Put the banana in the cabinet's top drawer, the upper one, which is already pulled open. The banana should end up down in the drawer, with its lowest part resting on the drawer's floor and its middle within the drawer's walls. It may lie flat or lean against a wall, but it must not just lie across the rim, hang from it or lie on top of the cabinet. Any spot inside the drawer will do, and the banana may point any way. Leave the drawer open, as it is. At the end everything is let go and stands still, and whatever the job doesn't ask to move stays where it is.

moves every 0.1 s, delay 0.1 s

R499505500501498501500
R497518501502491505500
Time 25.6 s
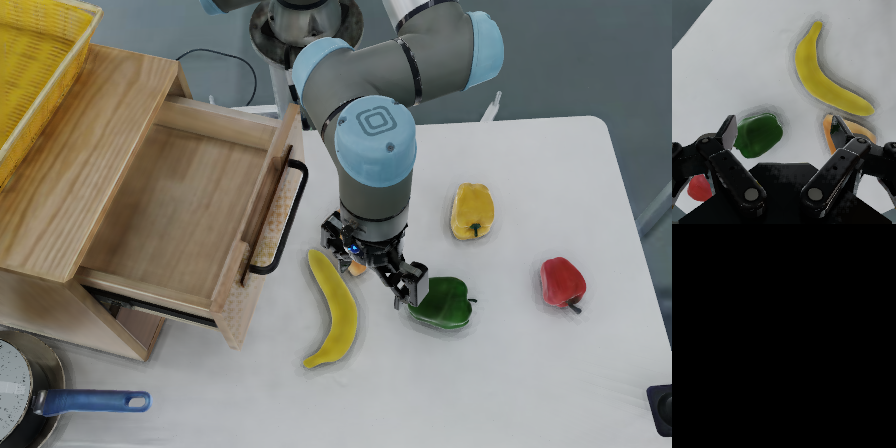C563 R508701326502599487579491439088

R493537502505482510500
R489557504508472516500
R486573507511464520500
R483581509513458522500
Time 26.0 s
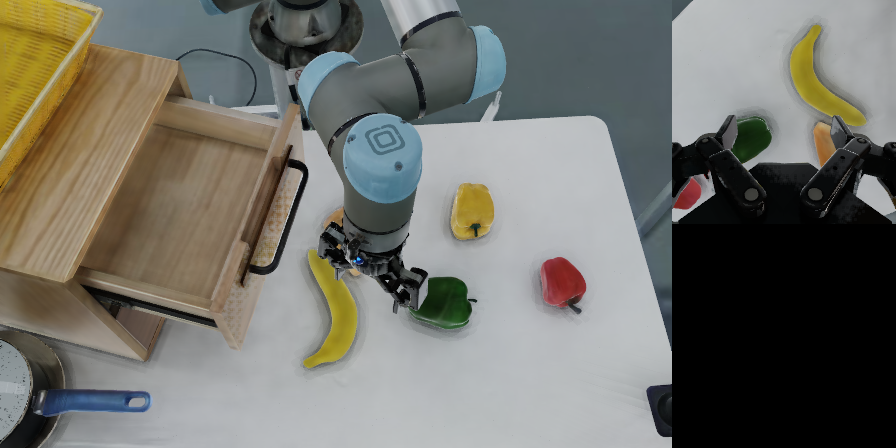C563 R506708326497599491586498449088

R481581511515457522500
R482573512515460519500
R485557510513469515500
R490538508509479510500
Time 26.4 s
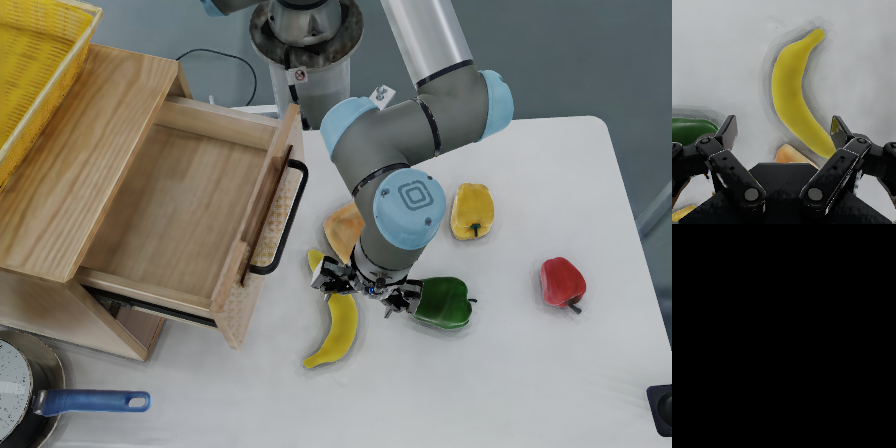C563 R502727328481598498597518482088

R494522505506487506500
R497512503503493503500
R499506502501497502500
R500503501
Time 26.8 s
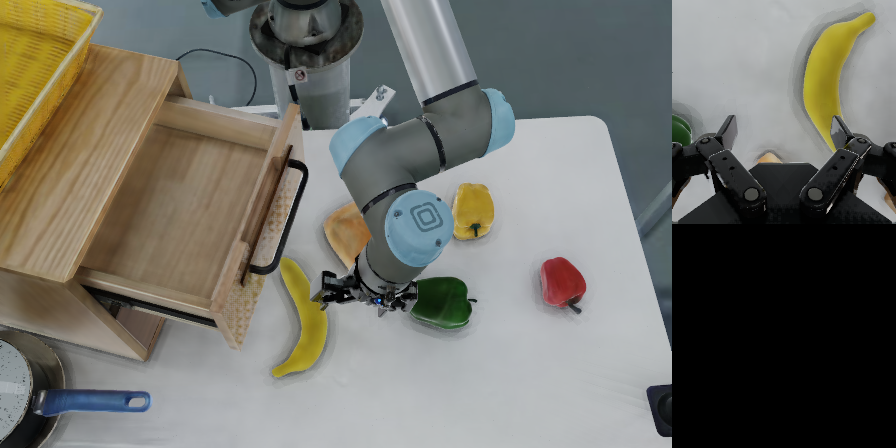C563 R500734330475597501597525496088

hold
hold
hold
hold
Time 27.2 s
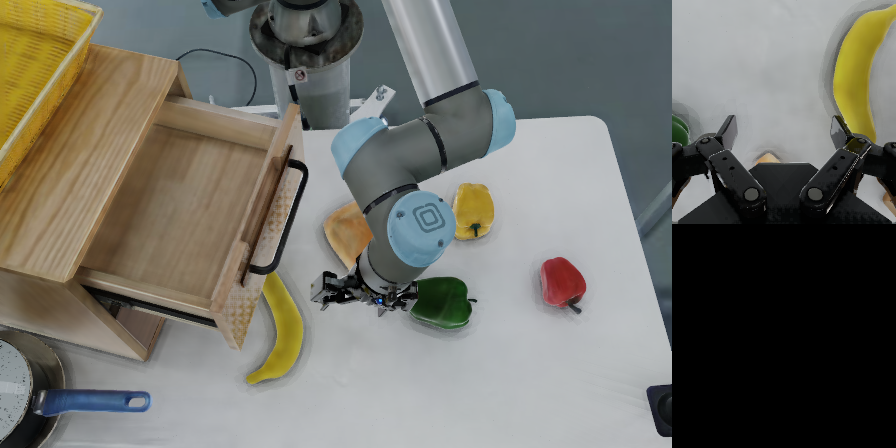C563 R500734330474597501596526497088

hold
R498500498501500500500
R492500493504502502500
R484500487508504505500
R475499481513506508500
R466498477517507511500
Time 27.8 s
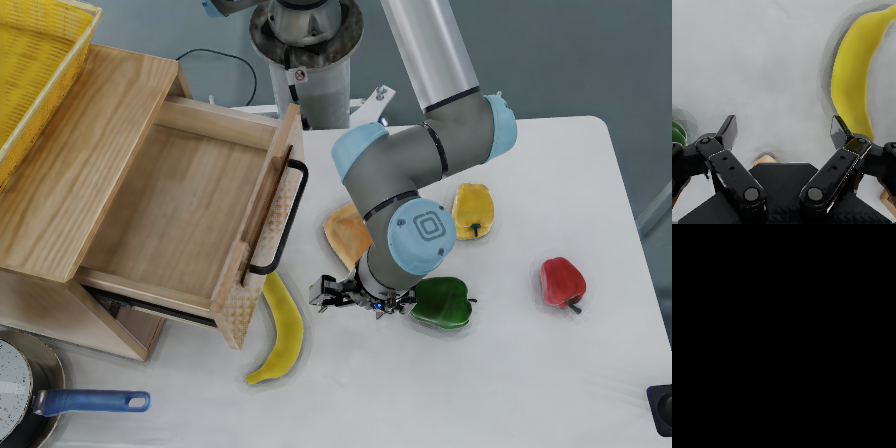C563 R499735329472596504596528497088

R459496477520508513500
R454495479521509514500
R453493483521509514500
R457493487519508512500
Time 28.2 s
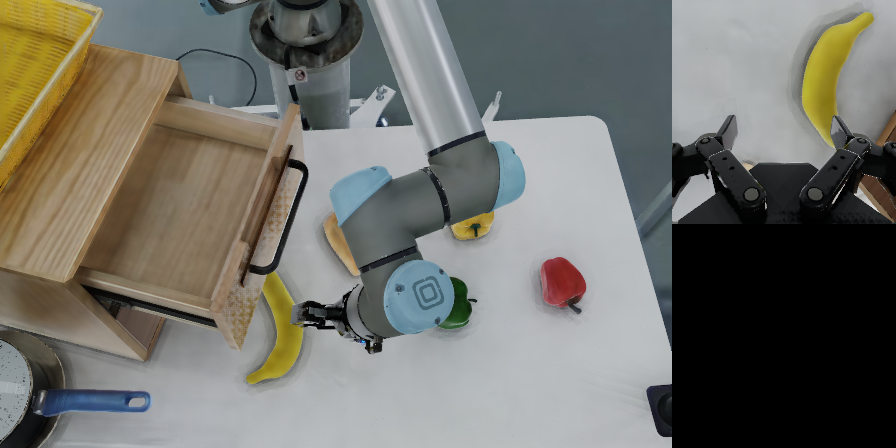C563 R490734323464591520592538496088

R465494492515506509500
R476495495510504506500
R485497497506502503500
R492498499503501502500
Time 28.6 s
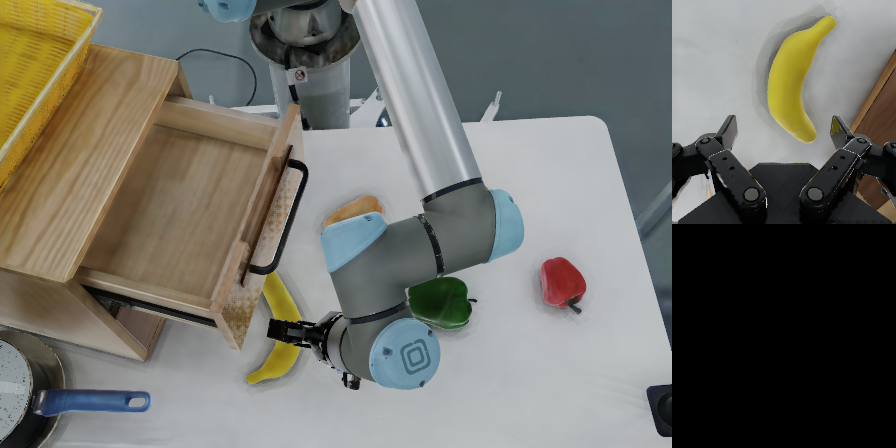C563 R481733321458584534589546497088

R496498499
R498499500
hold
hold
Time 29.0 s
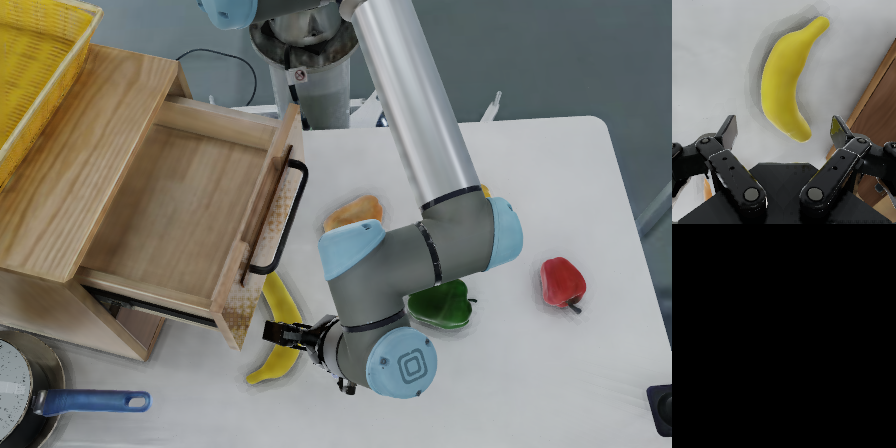C563 R480733321457583536588547497088

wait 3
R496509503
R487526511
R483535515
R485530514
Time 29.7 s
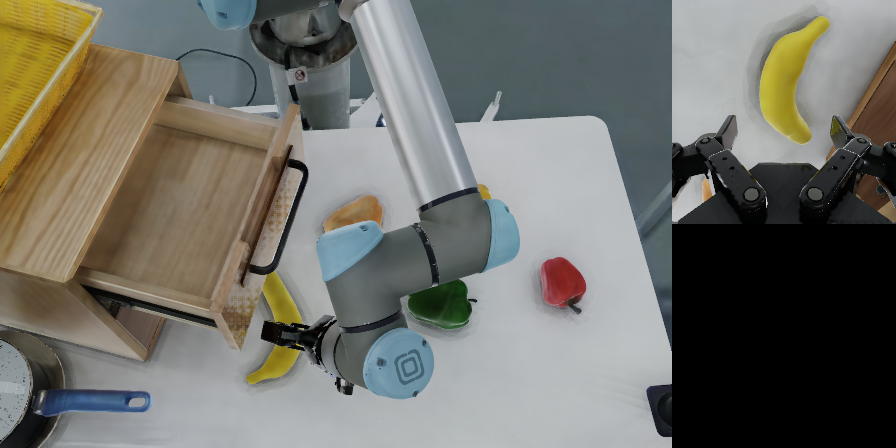C563 R479735321457583536588547497088

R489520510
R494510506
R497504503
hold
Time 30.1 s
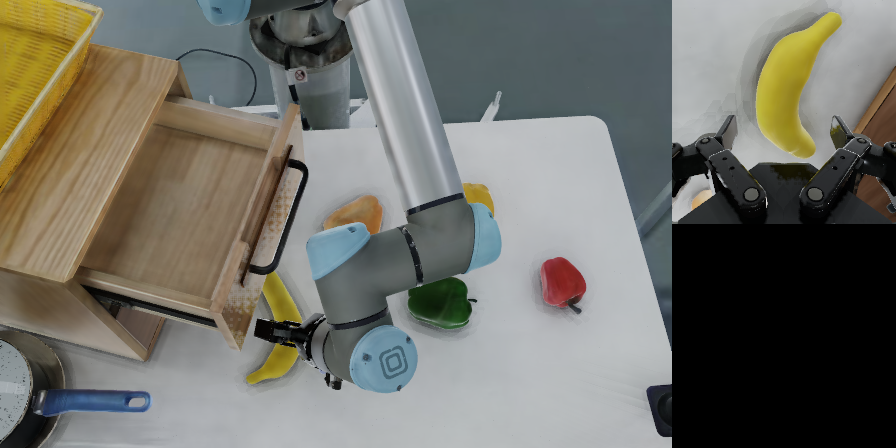C563 R476741324457583536588547497088

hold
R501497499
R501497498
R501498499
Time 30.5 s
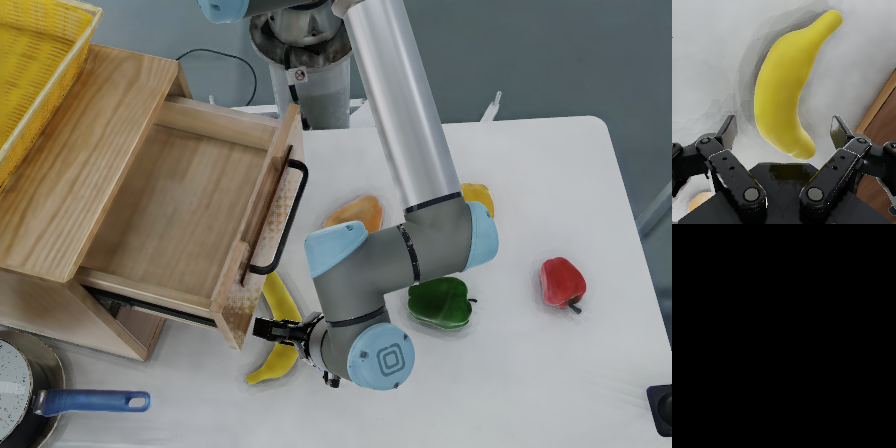C563 R475742325457583536588547497088

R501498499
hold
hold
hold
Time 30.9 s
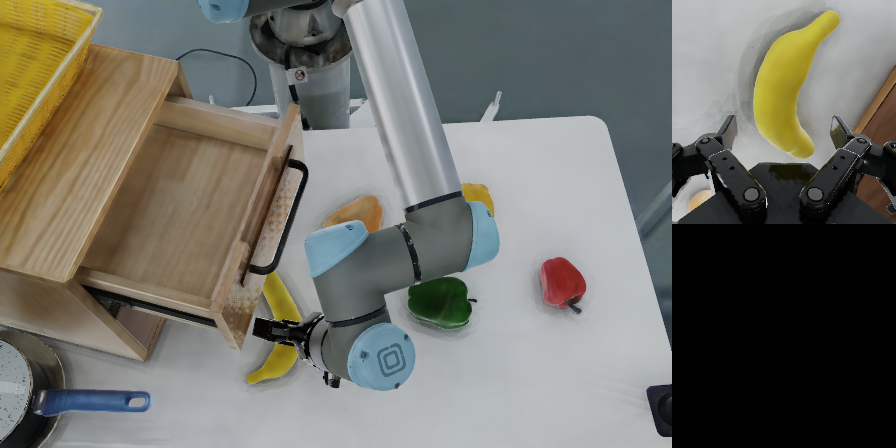C563 R475741324457583536588547497088

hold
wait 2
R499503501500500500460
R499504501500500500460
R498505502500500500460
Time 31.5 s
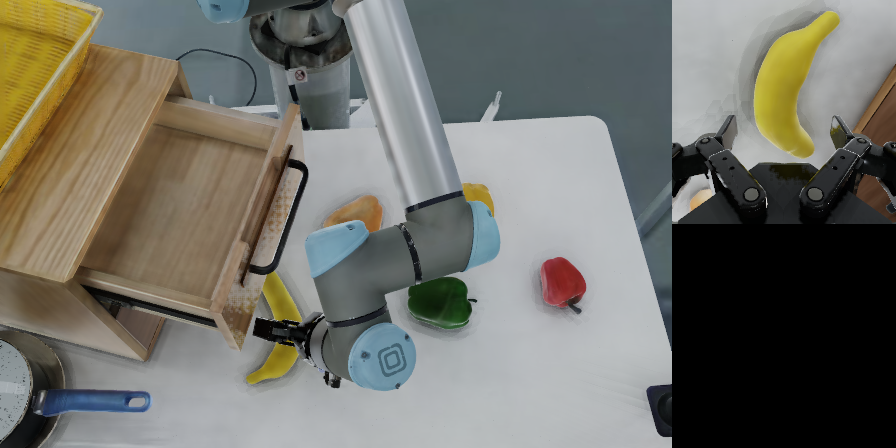C563 R475741324457583536588547497088

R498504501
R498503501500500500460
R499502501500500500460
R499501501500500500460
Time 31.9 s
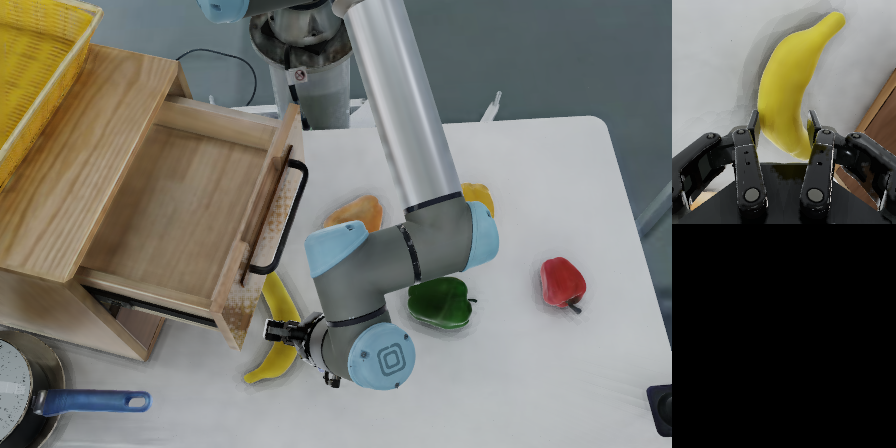C563 R475742325457583536588547497048

R499501501500500500460
R499500500500500500461
R499494500500500500465
R499488500500500500465
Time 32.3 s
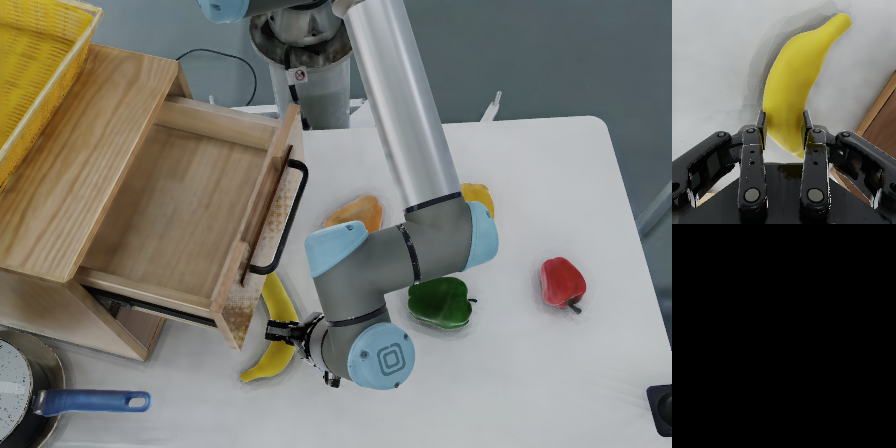C563 R475742325457583536588547497035

R499488500500500500465
R500489500
R500491499
R500494499
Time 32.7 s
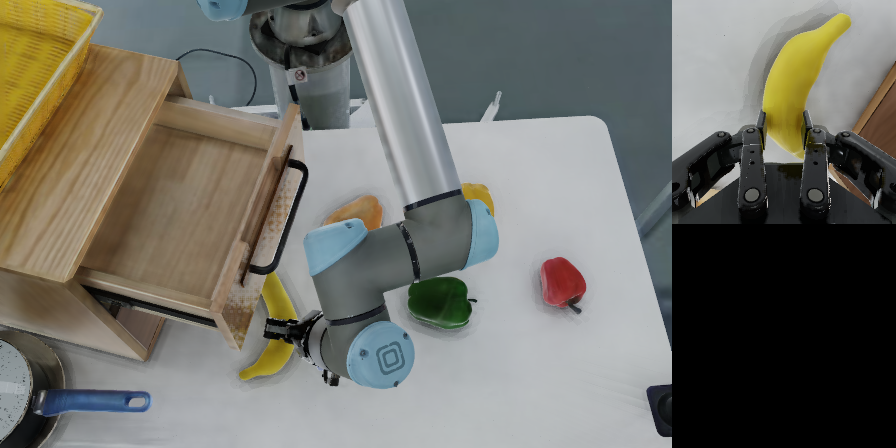C563 R475741325457583536588547497035

R500495499
R500496499
R500496499
R500497499
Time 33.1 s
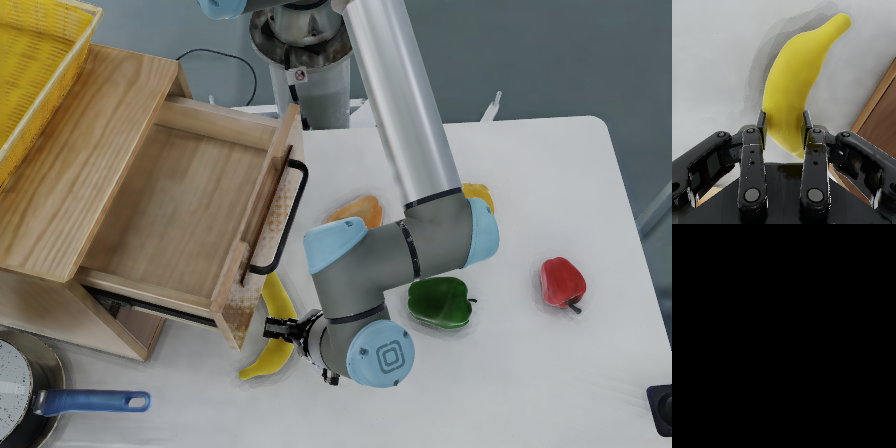C563 R475740325457583536588547497035

hold
hold
hold
hold
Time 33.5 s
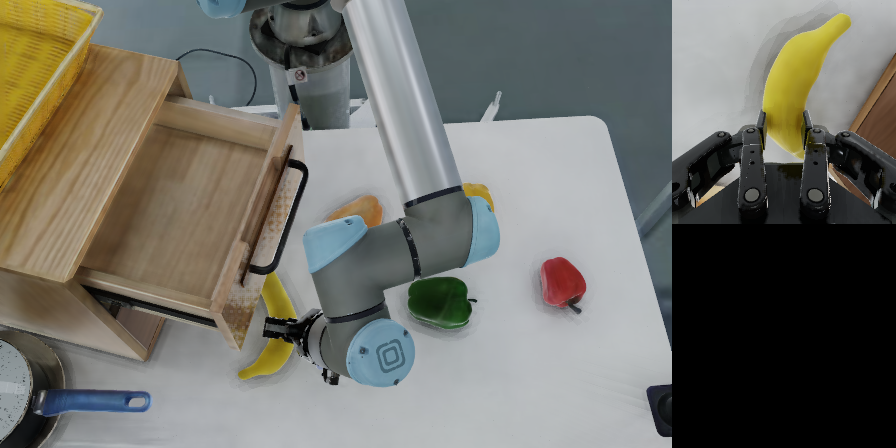C563 R475739325457583536588547497035

hold
R503497498
R511483494500501498490
R522462488499502495490
R536436483499504493490
R547411482498505490490
R556387486498506488490
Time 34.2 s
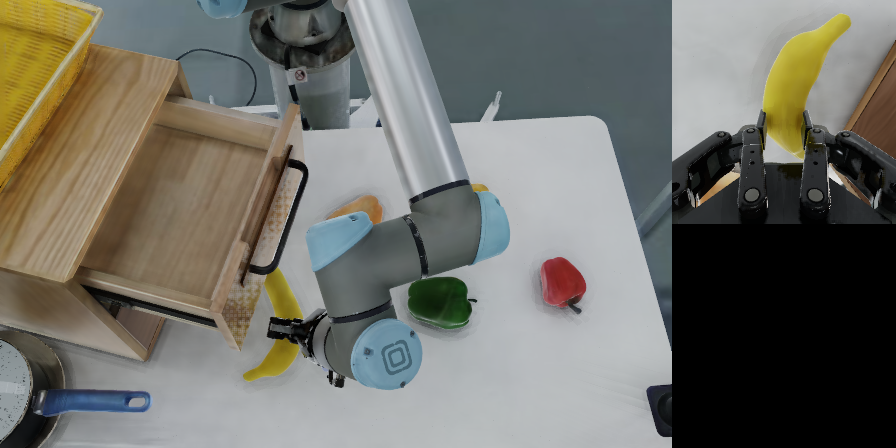C563 R478733323459584536589545496035

R545407491498505490490
R547395499498505489490
R547387509498506489490
R548376519498506488490
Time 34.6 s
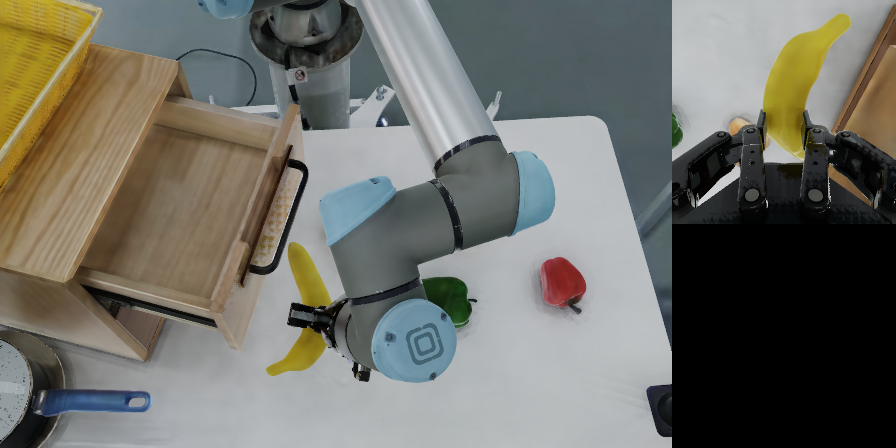C563 R491706319469588536593536490035

R538401518499505490490
R535402525499505490490
R530410530499505490490
R526418531500504491490
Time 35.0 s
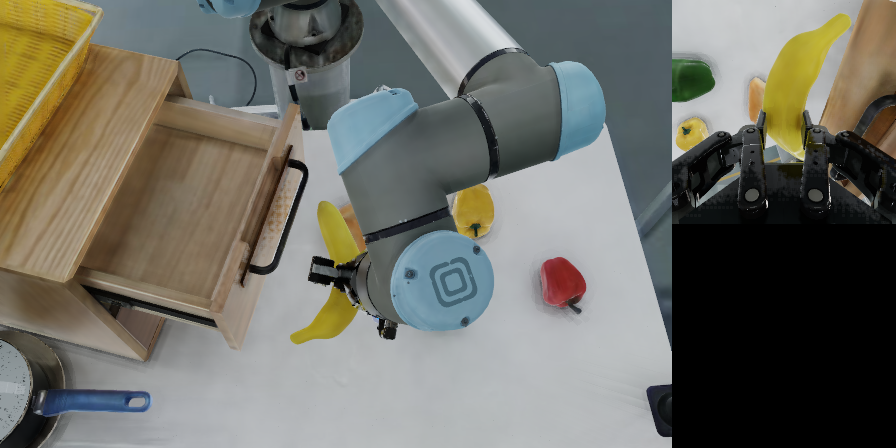C563 R501680323479591536595527486035

R521435528500503493490
R514455520500502495490
R509476513500501497490
R505489507
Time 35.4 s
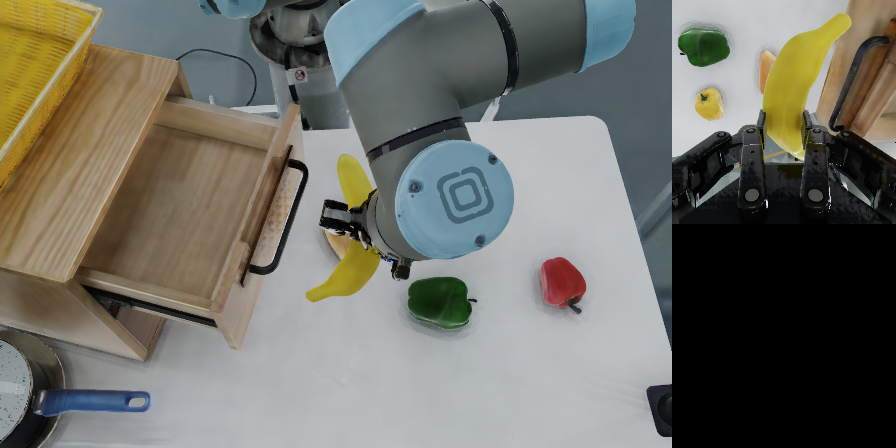C563 R506664329486592536596521483035

R503496503
R502497502
R501499501
hold
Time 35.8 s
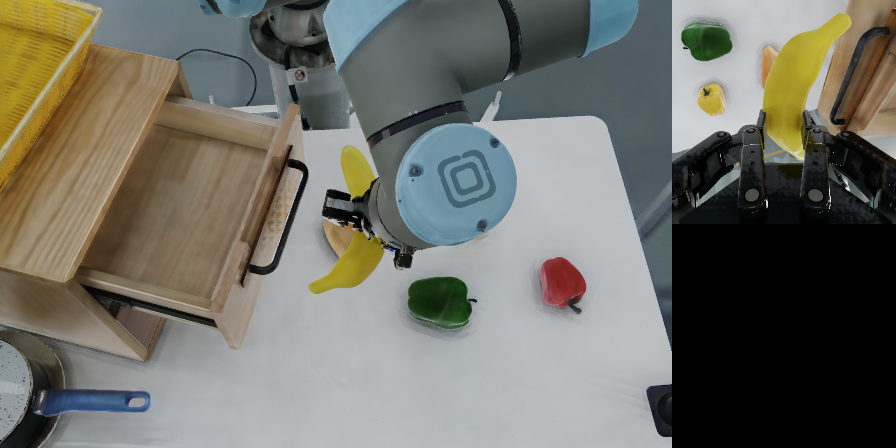C563 R507661330487593536596520483035

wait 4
R487499500500501499490
R452494503500503496490
R405489511500505491490
R361485526499507486490
R379488525499506488490
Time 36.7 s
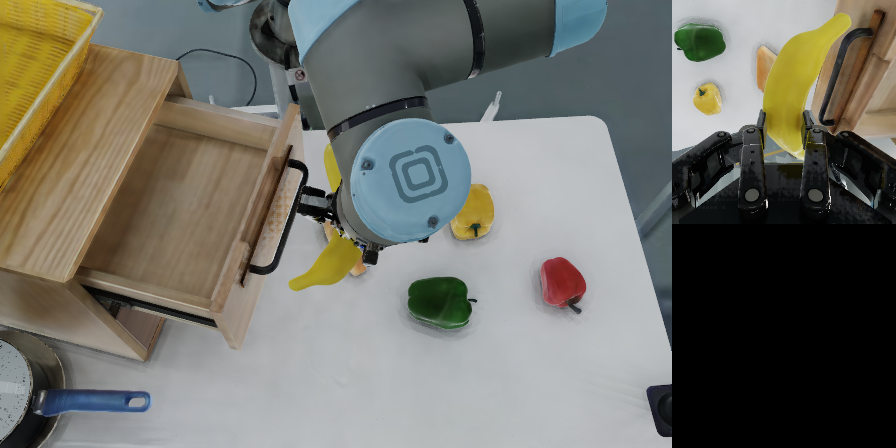C563 R497660331491593536597517481035

R367489540498507487490
R404493533498505490490
R403495541498505490490
R420497538498504492490
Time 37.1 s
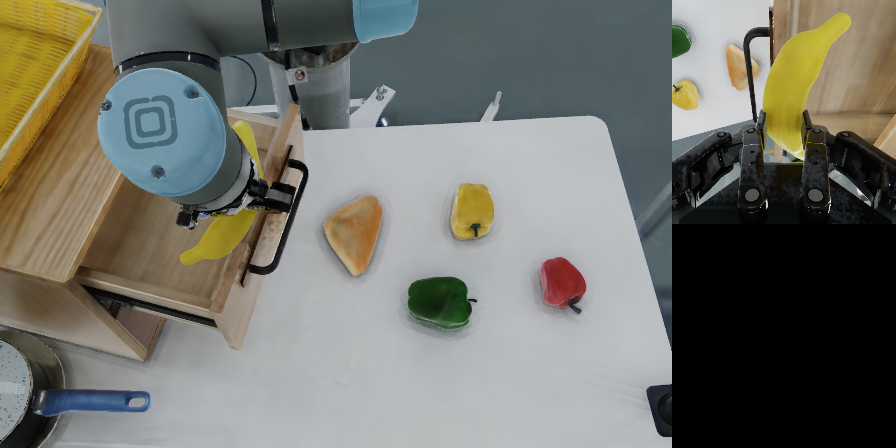C563 R467657339503594535597507475035

R441499530498503494490
R462500520499502496490
R479500512
R489500506
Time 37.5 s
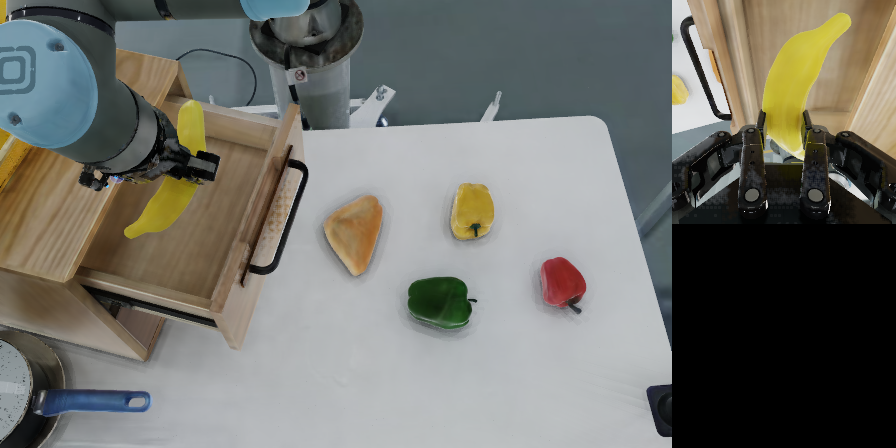C563 R452656346509594533596501472035

R495500503
R497500501
hold
hold
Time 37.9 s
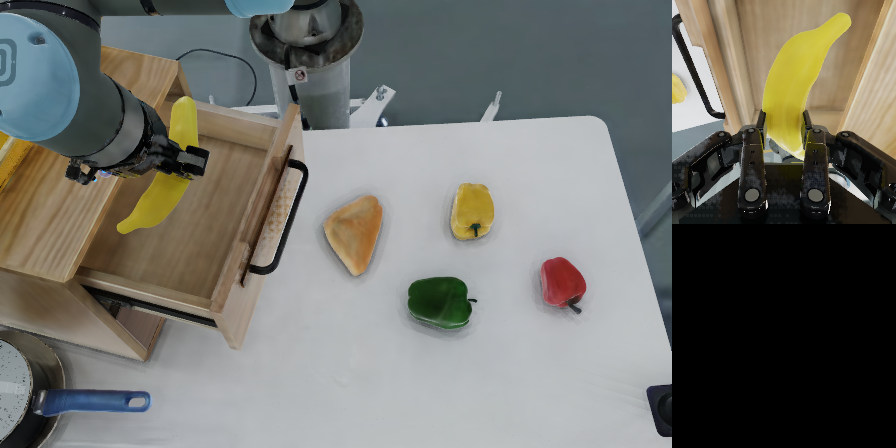C563 R450656348510594533596500472035

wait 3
R501508498
R501527496
R501551495
R501573497
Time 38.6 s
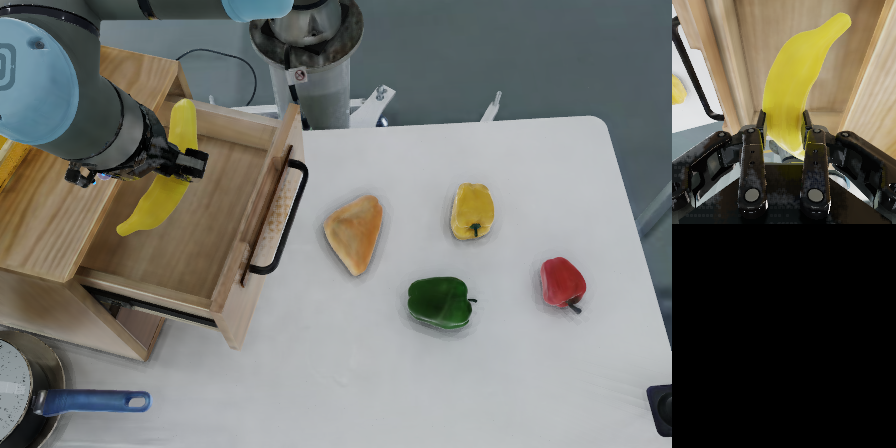C563 R449658347510594533596500472035

R500582501
R500574504
R500553505
R500533504
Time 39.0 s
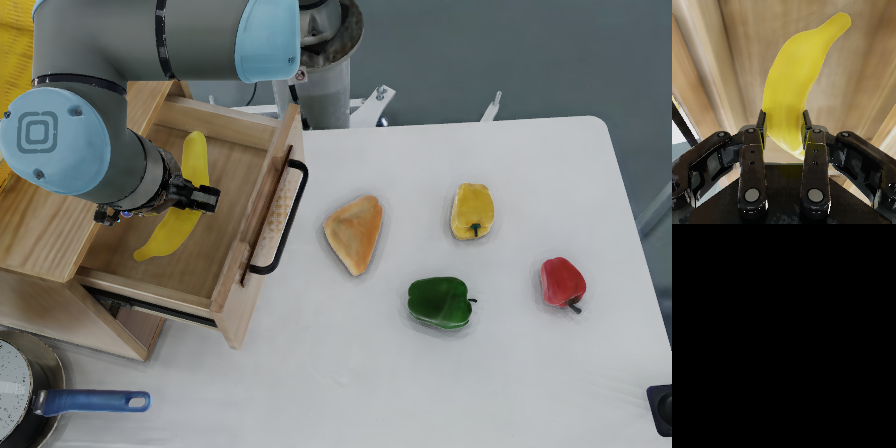C563 R450676347510594533596500472035

R500517503
R500508502
R500504501
hold
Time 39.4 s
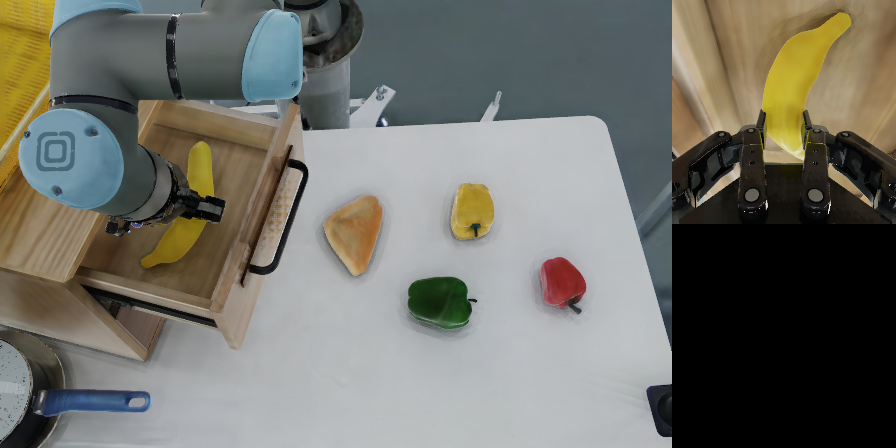C563 R450682347510594533596500472035

hold
hold
hold
hold
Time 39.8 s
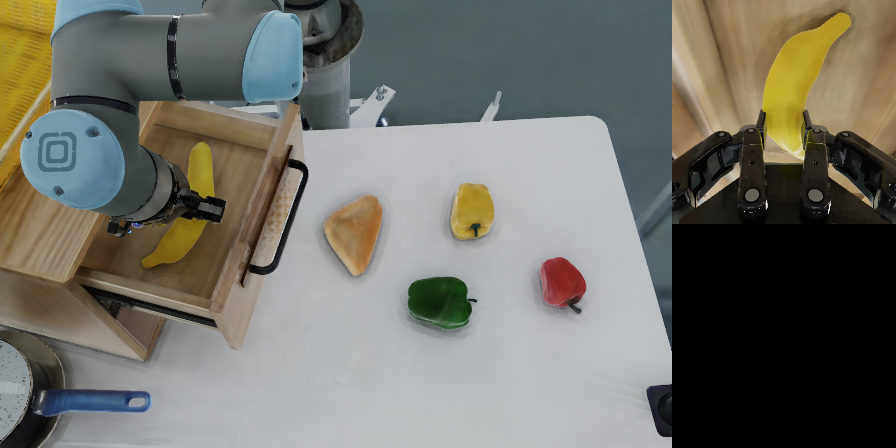C563 R450682347510594533596500472035

hold
R500501500
R500502500
R500503500
R500504500
R500504500
R500505500
R500504500
R500503500500500500521
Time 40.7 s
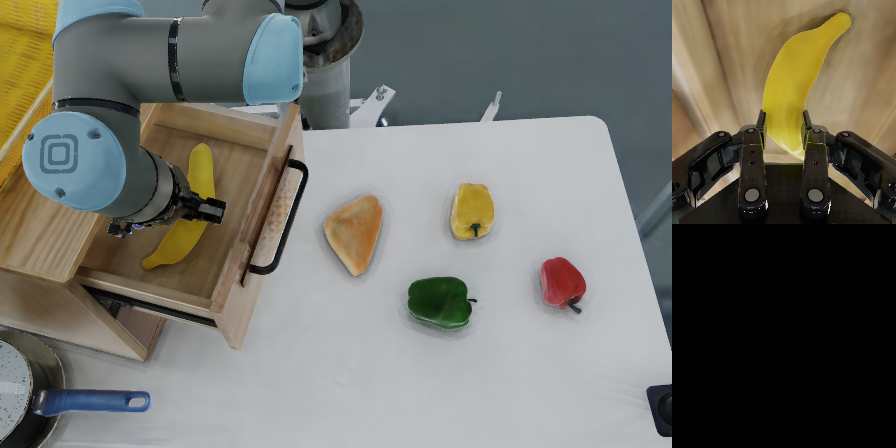C563 R450683347510594533596500472035

R500502500500500500521
R500502500500500500521
R500501500500500500521
R500501500500500500518
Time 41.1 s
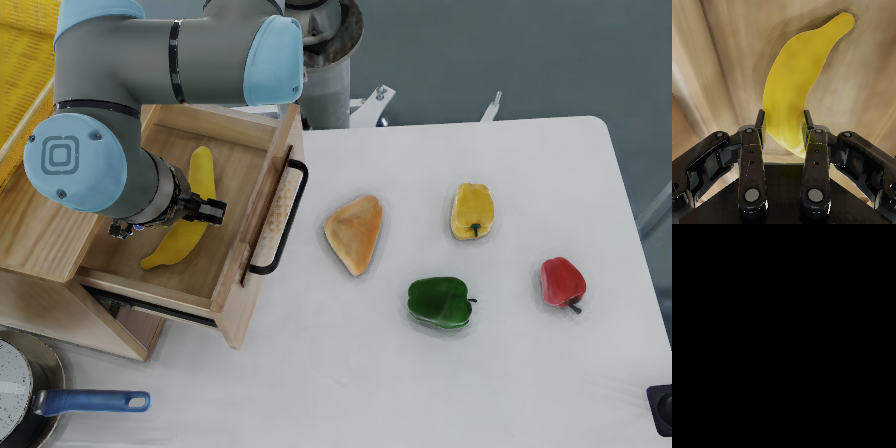C563 R450684347510594533596500472045

hold
hold
hold
R500492498
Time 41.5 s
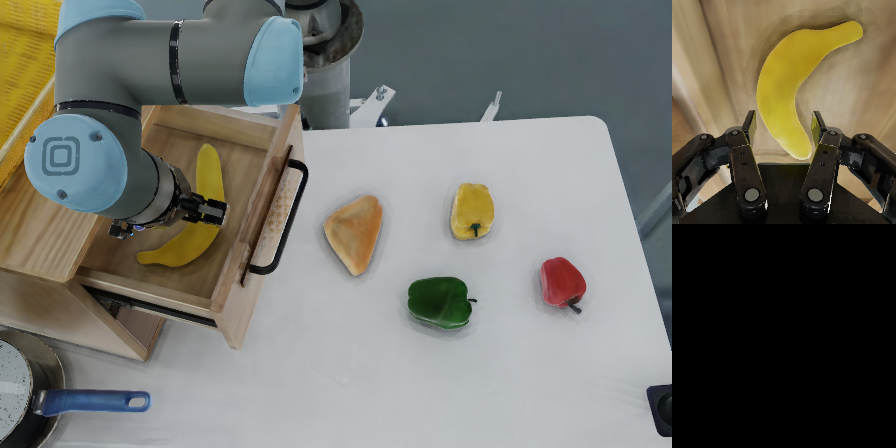C563 R450684347510594533596500472056

R500473495
R500447493
R500423494
R500409498
R500408503
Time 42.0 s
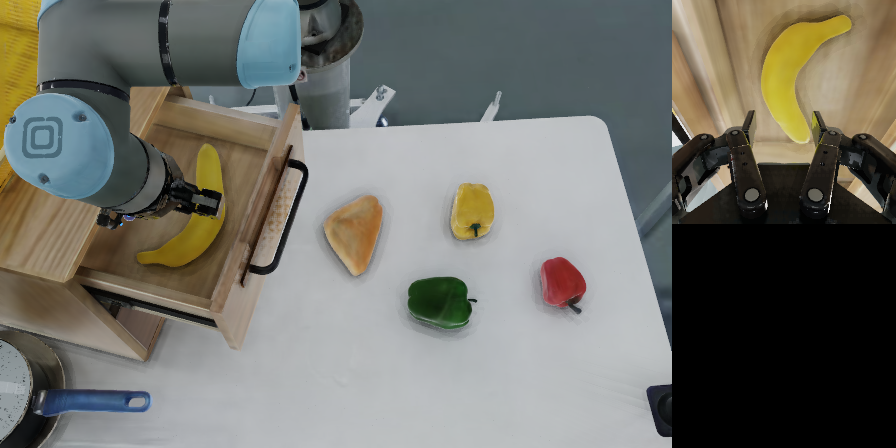C563 R450673346510594533596500472056

R501424506
R501447506
R501469505
R501484503
